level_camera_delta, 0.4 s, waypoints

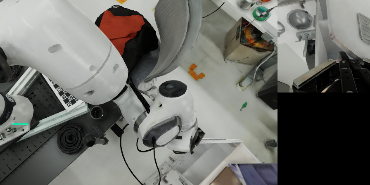R 193 704 -49, 32 81 -48, 85 -3 53, 0. Camera 950, 0 97 24, 100 0 0

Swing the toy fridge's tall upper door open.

R526498554499481503500
